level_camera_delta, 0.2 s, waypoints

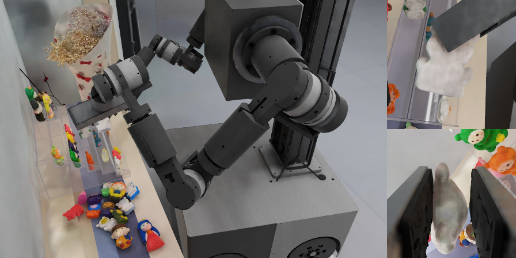R -270 626 861, -48 44 -76, 8 88 46, 17. L -253 583 806, -24 71 66, 86 -16 49, 59. Base. Head 0 55. Camera 829, 0 62 79, 100 0 0

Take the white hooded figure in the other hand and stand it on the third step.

R500500500500500500496 L499502499500500499501
